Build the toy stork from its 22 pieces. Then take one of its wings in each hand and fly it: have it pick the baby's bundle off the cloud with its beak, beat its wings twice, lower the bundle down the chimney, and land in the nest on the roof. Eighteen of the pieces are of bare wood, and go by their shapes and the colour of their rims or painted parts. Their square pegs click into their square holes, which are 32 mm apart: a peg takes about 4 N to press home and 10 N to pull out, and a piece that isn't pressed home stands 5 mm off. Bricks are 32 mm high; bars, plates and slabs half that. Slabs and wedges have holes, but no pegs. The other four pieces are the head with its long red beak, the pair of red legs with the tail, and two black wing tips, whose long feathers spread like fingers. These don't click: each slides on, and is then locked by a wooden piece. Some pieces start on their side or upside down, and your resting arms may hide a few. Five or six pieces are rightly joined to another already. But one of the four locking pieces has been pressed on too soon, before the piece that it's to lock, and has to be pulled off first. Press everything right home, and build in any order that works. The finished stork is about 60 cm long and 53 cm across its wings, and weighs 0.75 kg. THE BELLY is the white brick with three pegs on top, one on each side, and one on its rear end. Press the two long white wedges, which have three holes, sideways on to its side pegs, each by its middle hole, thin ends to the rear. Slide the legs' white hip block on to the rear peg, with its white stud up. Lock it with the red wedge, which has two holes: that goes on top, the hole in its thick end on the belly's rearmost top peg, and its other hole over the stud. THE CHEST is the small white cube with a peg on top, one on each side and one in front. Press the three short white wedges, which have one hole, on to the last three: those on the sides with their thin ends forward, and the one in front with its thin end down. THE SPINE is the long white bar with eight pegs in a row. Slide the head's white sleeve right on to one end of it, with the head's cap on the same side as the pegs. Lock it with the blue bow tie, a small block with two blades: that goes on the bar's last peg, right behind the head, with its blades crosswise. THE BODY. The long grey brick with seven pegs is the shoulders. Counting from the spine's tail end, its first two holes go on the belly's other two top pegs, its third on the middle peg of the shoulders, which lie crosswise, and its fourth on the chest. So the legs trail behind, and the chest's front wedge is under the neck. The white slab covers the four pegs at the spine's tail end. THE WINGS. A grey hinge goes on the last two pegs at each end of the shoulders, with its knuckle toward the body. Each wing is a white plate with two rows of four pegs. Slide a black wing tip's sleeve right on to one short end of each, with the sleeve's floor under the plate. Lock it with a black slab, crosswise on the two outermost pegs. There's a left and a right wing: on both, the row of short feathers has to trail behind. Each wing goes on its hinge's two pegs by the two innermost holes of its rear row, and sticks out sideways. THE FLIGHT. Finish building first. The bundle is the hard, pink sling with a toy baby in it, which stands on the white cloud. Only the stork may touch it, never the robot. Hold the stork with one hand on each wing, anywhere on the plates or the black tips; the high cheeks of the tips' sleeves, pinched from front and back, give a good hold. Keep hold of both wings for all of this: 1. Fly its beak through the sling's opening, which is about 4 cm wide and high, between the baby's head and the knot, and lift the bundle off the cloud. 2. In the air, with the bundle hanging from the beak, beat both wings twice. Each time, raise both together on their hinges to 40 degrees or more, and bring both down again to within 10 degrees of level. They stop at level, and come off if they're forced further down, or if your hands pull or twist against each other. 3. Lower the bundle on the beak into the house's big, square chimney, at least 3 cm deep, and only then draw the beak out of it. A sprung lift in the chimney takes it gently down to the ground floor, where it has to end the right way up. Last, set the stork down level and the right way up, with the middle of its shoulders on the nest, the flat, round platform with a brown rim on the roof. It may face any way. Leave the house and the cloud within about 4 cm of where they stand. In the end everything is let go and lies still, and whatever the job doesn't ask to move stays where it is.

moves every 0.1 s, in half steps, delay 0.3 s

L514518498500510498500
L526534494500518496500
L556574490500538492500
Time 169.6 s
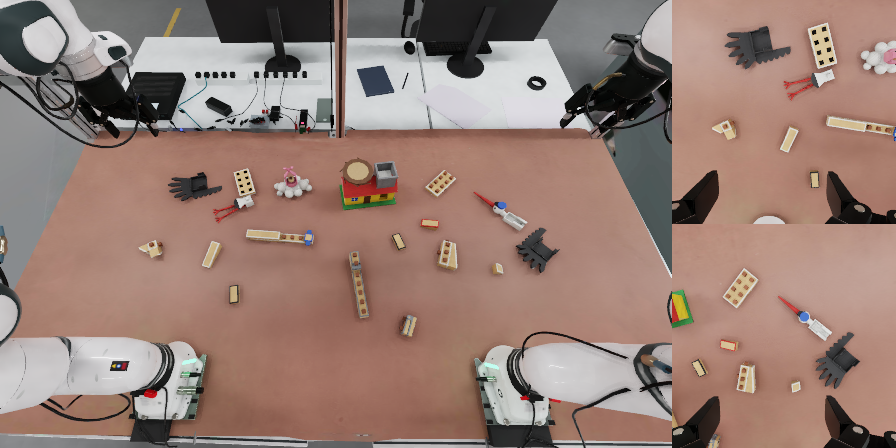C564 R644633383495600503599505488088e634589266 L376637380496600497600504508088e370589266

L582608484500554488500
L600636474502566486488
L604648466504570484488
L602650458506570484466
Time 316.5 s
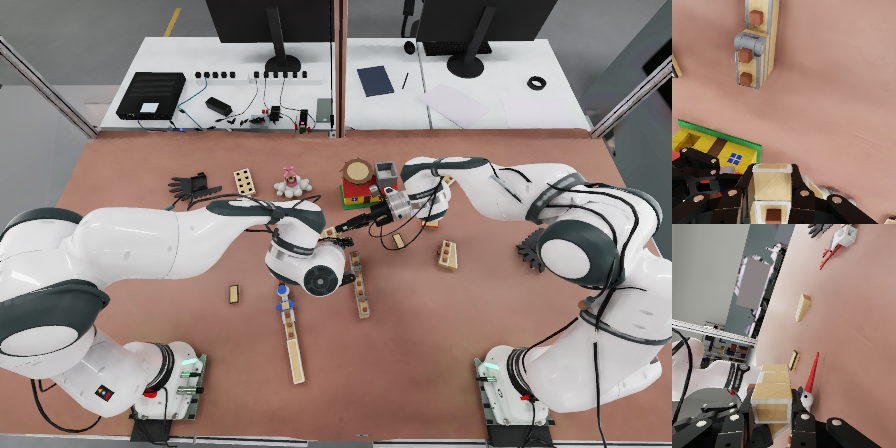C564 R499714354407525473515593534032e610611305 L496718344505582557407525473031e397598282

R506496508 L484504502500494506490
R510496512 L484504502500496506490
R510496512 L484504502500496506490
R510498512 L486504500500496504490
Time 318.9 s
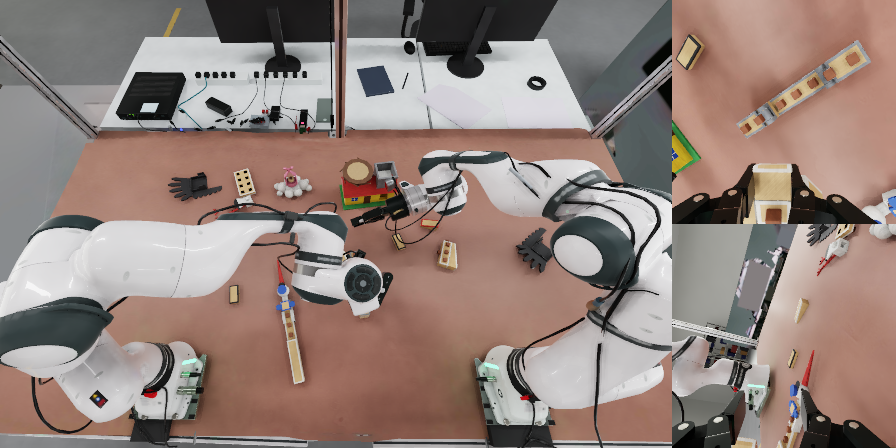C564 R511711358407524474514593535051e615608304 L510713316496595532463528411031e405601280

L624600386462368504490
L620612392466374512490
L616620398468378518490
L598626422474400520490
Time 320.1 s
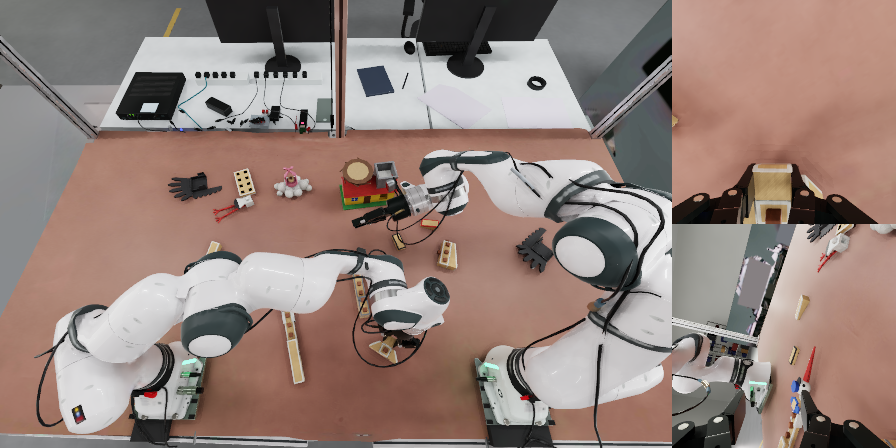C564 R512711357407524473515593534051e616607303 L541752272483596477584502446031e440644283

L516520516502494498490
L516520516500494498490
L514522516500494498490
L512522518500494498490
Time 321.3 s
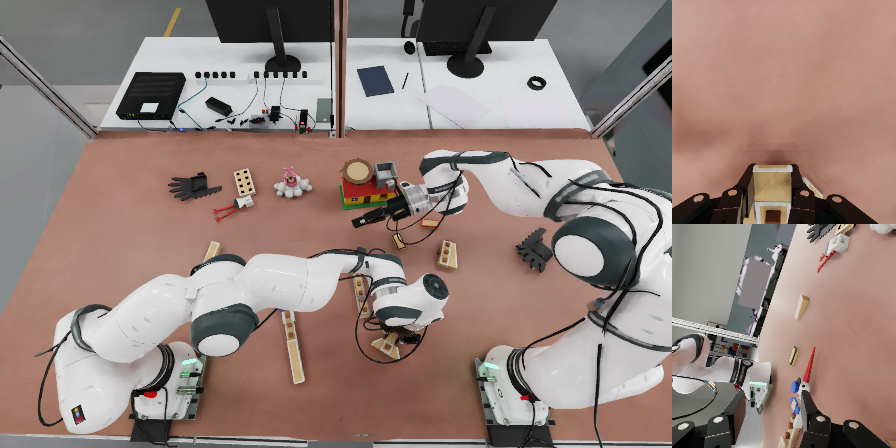C564 R512711357407524473514593533051e616608303 L544756275485596476586501450031e442648283

L500504498
L500504498
L500504498
L500504498
L500504498
L500504498500500500520
L500504498500500500520
L500504498500500500520
L498504500500500500514
L498494502
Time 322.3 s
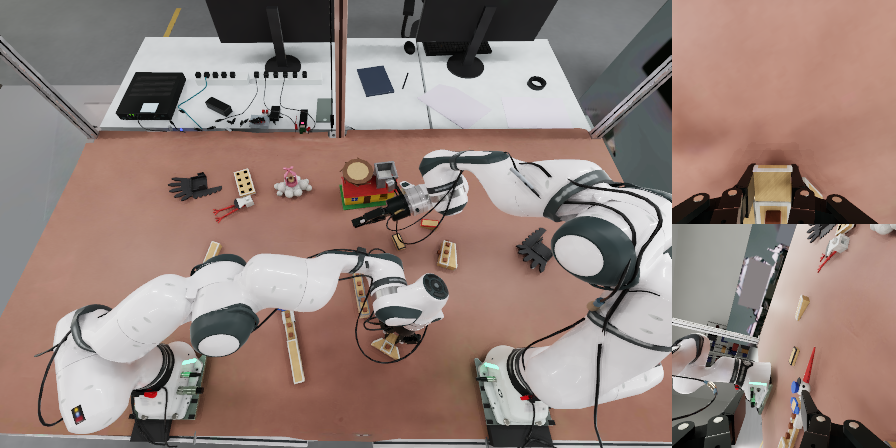C564 R512711357407524473514593533051e616608303 L544756275485596476586501450034e442648283

L498484506
L498480506
L496484506
L492488506
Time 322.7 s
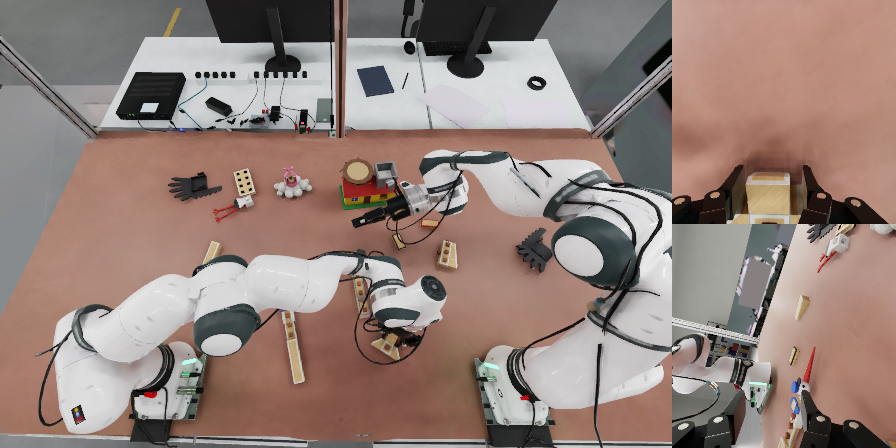C564 R512711357407524473514593533051e616608303 L544759274485596475587500450051e442650283

L488492504
L488494502
L490498502
R520502516494502492500 L494486504
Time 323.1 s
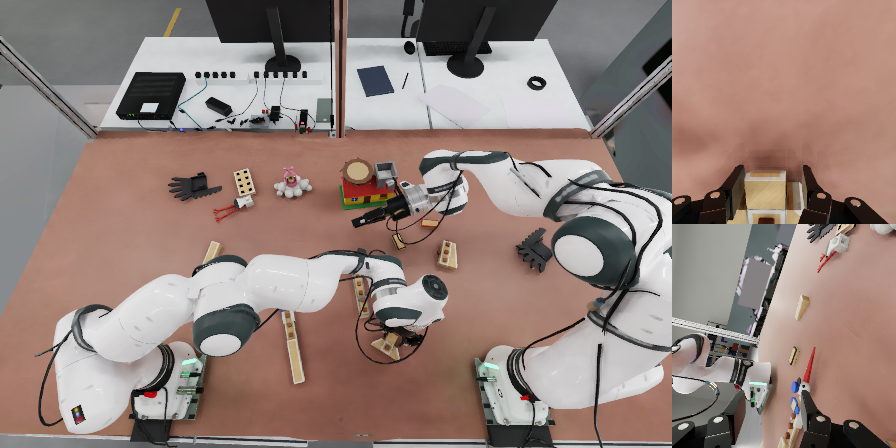C564 R512711357407524473514593533051e616608303 L545757274486596476587500450051e442649283

R542506532488504484500 L498472506
R584516568476510466500 L502446512
R622522598466514452500 L506424518
R646528620460522442513 L484418536502502496500
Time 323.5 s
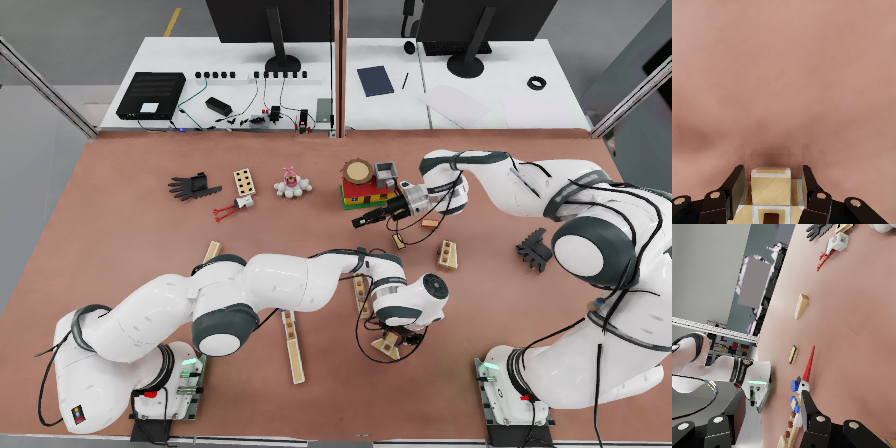C564 R512711357407525472516593532051e616608304 L544756275485596476586501450051e442648283

R654530628460526438513 L462420552502504492500
R652534628460530438530 L416436574502510486500
R648540624460532438519 L374450590504514482500
R642548624462534440518 L344466600506518478500
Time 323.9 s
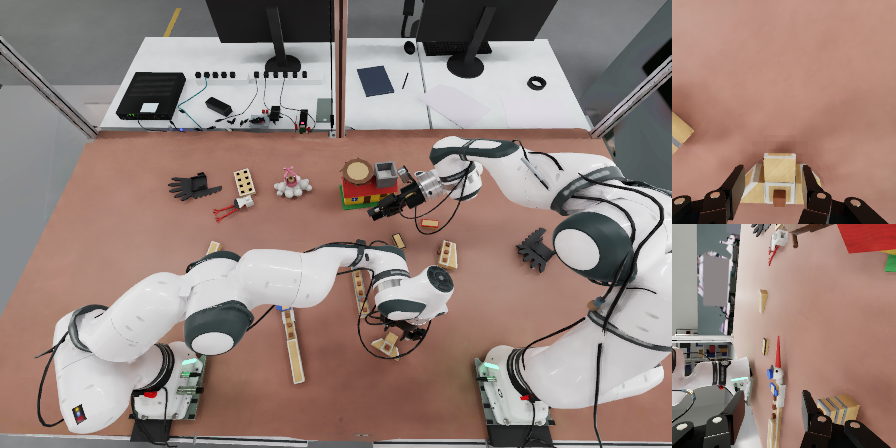C564 R530716370414543471540590516058e618608305 L544746279485596477587501450051e439643285

R640556624464536440505 L324474602508518476500
R640560626466540442500 L318480600508520476500
R640562626468542442500 L318484596510518476500
R638562626472544442500 L326484592510518474506
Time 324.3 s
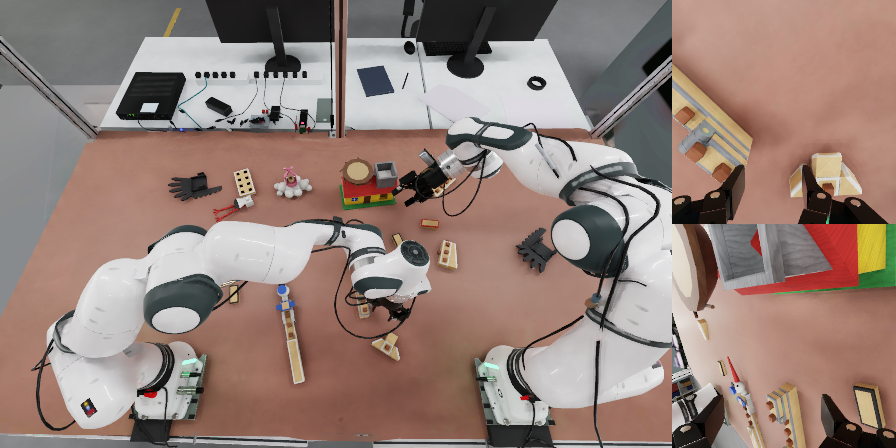C564 R554721387428565474568572491083e621610308 L532738293493598480584495446051e426627292

R638562626476544442500 L334484590508516474506
R636564626480546442500 L338484592508516474527
R636564626482548442500 L342482596510516474521
R636568626486548444500 L348484600512514472531
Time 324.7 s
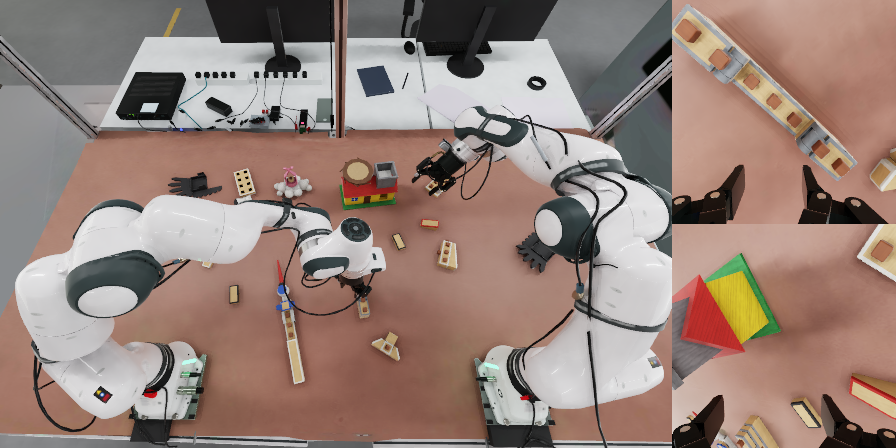C564 R575729403443579476581549468083e621617314 L510736309500599485579491439051e408611295

R634570626488548444500 L352484602514514472518
R610562606492540454500 L354484604514514472511
R584554588496532464500 L354484606516514474500
R548536558498520478500 L356486610518514474500
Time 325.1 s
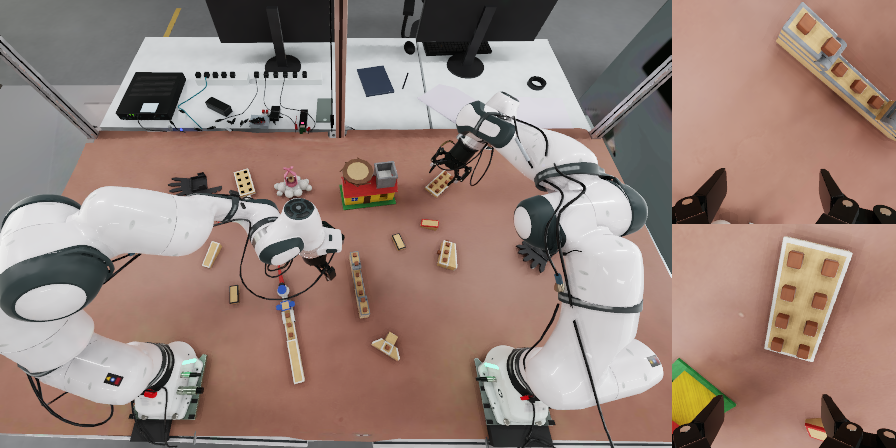C564 R600739422466592480579516441083e621632324 L483735326511599488571484432083e391600291

R524516536500510488500 L358486612520512476500
R510500520500506496500 L360488614522512476500
R506490512 L362490616522512476500
R506488508 L364492618522512476500
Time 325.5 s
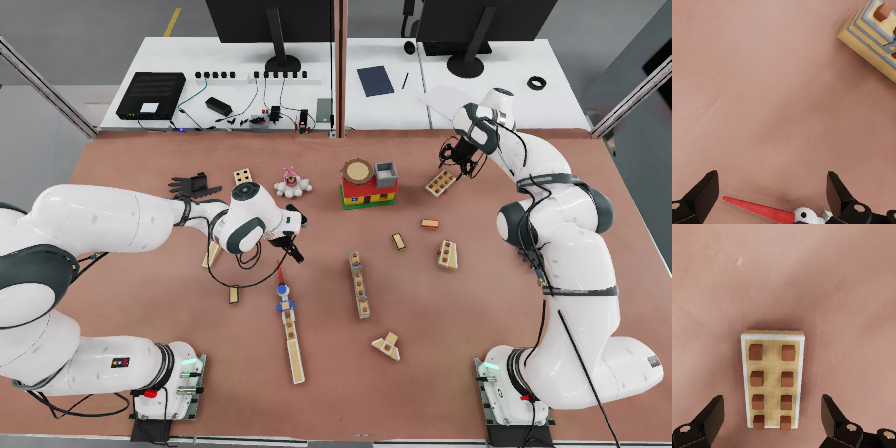C564 R612747433480596482571501429083e622647330 L459735342522597491563479426088e380596286

R506490504 L364494620522512476500e454504514
R506496504 L366496624524512476500e448512526
R504502502 L370500626524512476500
R500504502 L372502632522510476500
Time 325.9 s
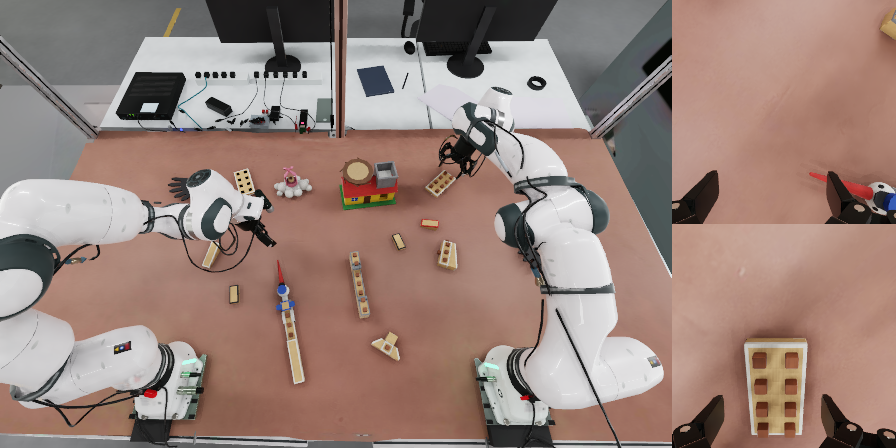C564 R613747434481597482570500428083e622650331 L436735358532595496556478420088e372594286

R498504500 L374506638520510474500
R496502500 L374512640520510472500
L374516644520512470500
L374520644522512470500
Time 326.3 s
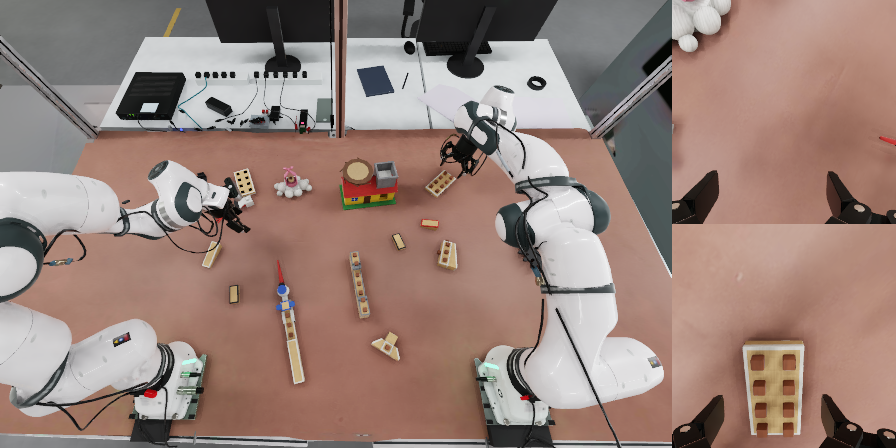C564 R614747434481597482569500428083e623650331 L413736372539592503548483414088e364596288

L370522646522512472500
L366526646522512474500
L362530646522512476500
L360534646524512476500
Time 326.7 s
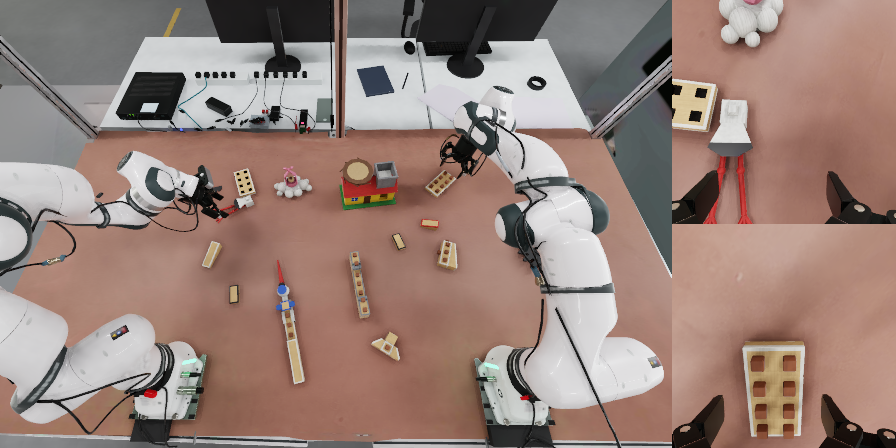C564 R614747435481597482569500428083e623651331 L392738389549587508541486410088e350602296

L358540644524510476500
L360550642526510478500
L360556638526510478500
L384554620522508482500
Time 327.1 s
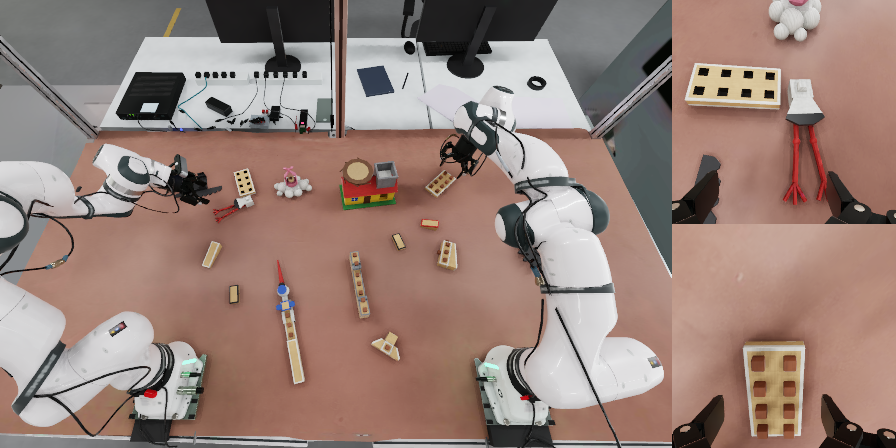C564 R614747435481597482569500428083e623651331 L371740405558581513535490407088e335614303

L408550602518506486500
L444536572514504490500
L472524550510502494500
L488514532508502498500
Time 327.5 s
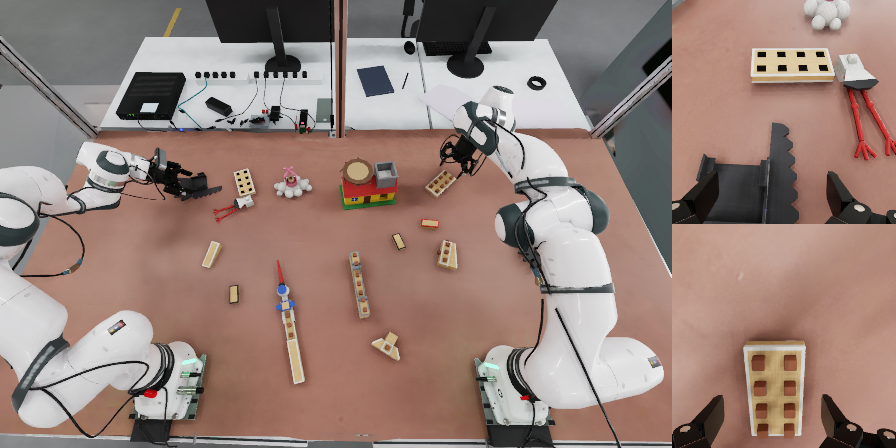C564 R614747435481597482569500428083e623651331 L352746420565574517530496405088e324631309

L494508524506502502500
L496506518506504502500
L494506516506502502500
L492510512
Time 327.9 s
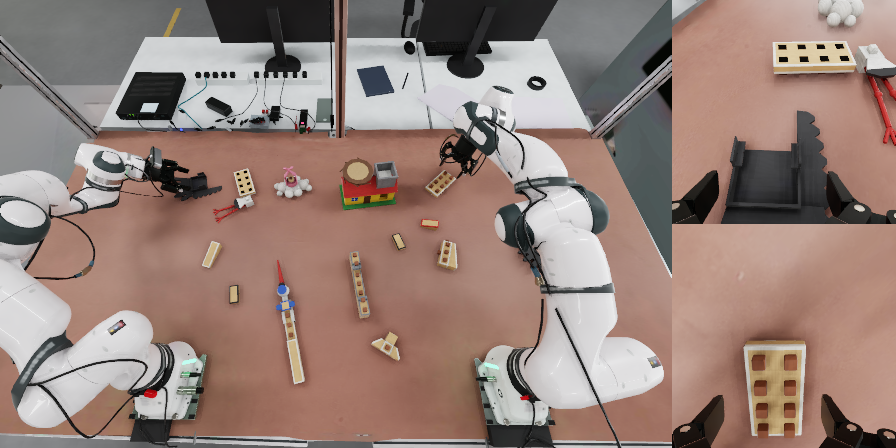C564 R613747435481597482569500428083e623651331 L347749426568571519530497405088e320640312

L492512508
L494510506
L498506504
L500502504
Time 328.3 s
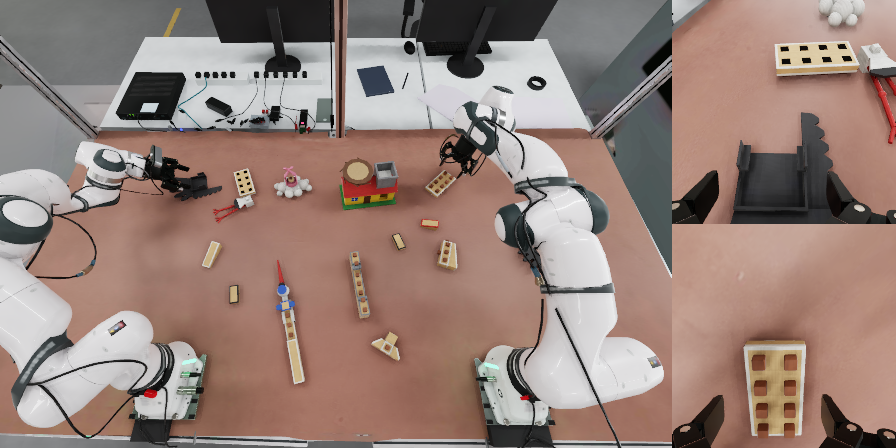C564 R613747435481597482569500428083e623651331 L347749427568571520528499404088e321640313

hold
L502496502
L502496500
hold
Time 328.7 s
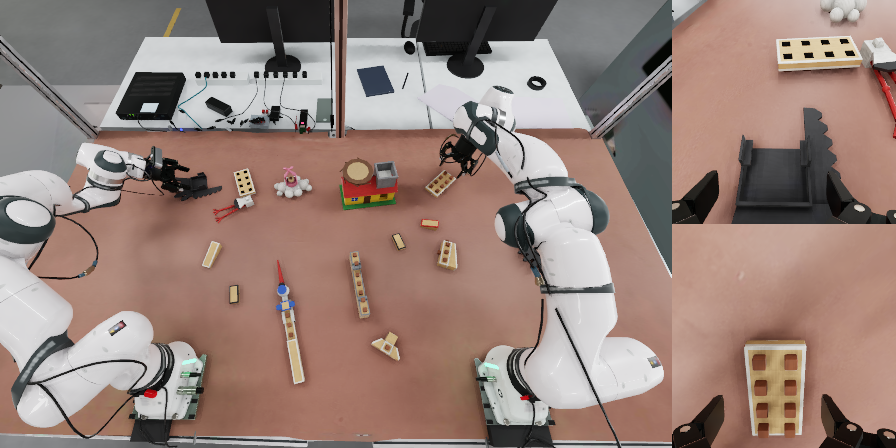C564 R613747435481597482569500428083e623651331 L347750428568571520528500404088e321641313

hold
hold
hold
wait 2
R496520498 L516510502
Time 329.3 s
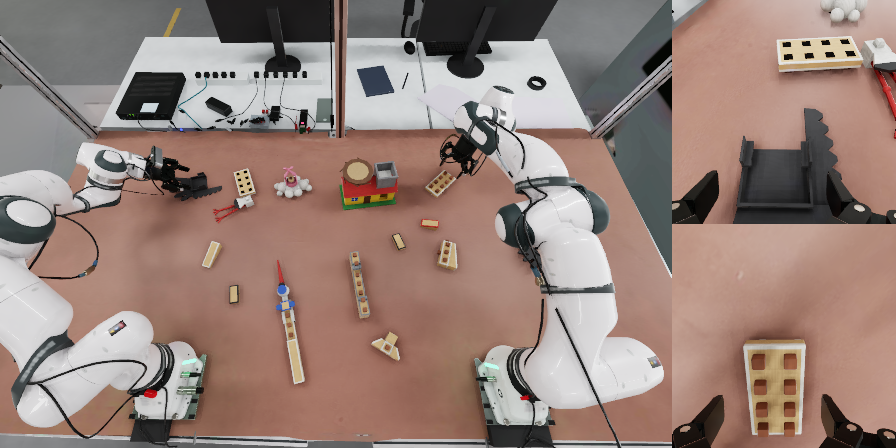C564 R613747434481597482569500428083e623650331 L347750428568571520528500404088e321641313

R494540496 L530522506500500502500
R490558492 L542536508
R488570492 L548548510
R488568496 L542548508
R488560500 L532544508
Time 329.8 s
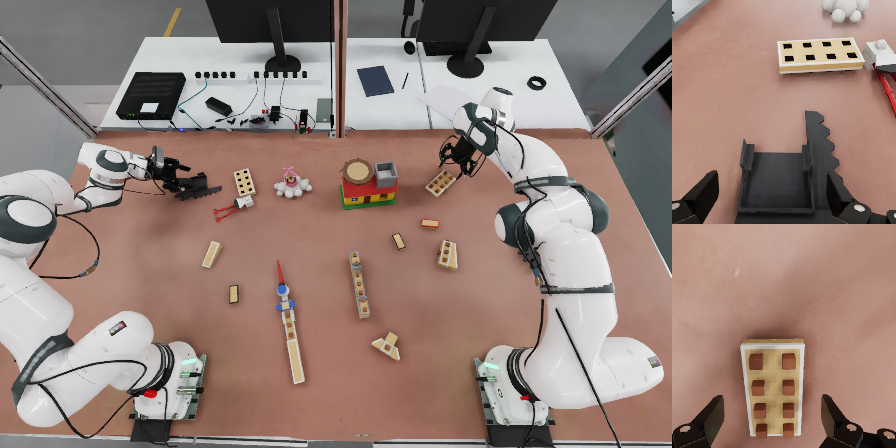C564 R613749433481596481569500427083e622650331 L348751429568571520528500404088e322642314

R492540504 L518530504
R494524508 L506516504
R496514510 L500508504
R496510510 L498504504
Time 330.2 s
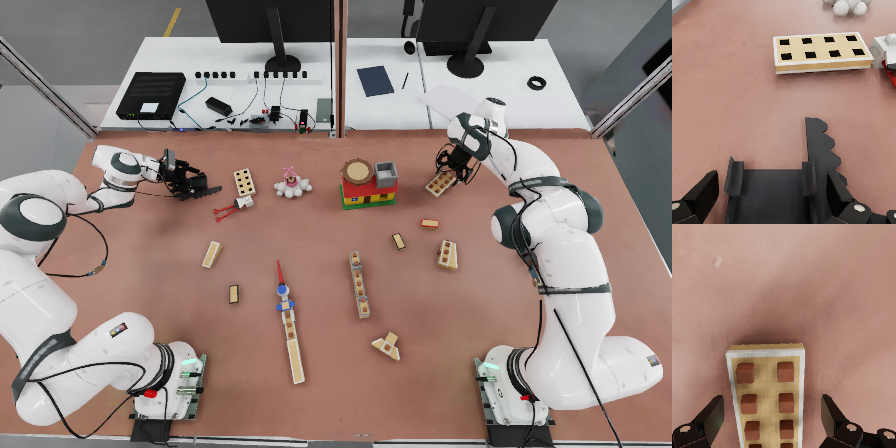C564 R612757431482596481568498427083e621651331 L355756430567571520528500404088e324644316

R496510510 L498504504
R496510510 L498504504
R496510510 L500504504
R496510508 L500502504
R498506506 L500502504
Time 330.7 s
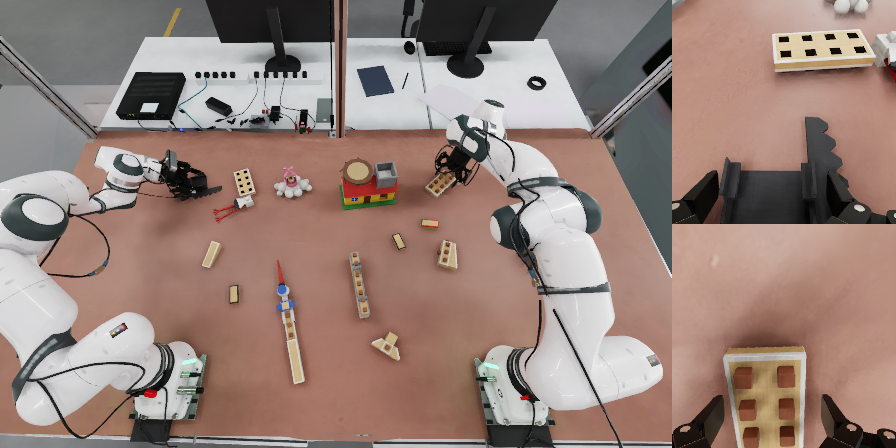C564 R612758431482597481568499427083e620652331 L355758430567572520528500404088e324645317

R502504506 L500502504
R502500506
R502498506
R500498504
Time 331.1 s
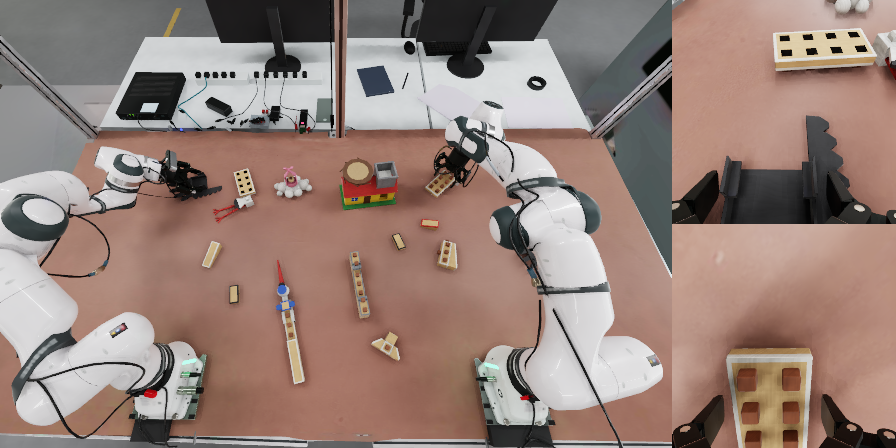C564 R611759432481597482569500428083e620653331 L355758430567571520528500404088e324645317

hold
L504498500
L504498500
R500498496 L504498500
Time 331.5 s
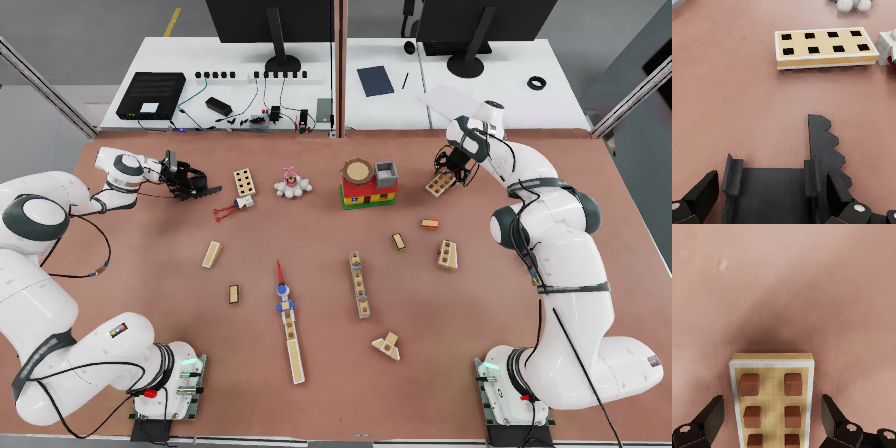C564 R611759433481597483569501428083e621653332 L355758430567571520528500404088e324646317

R500498496
R500498496
R500498496
R502498496
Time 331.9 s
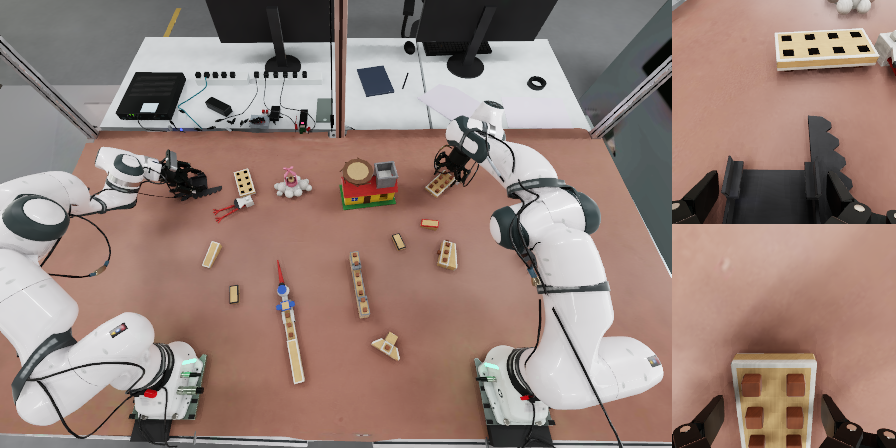C564 R611759433481597483569501428083e621654332 L355758431567571520528500404088e324646317

hold
hold
hold
R502498500498500500460 L498500498500500500460
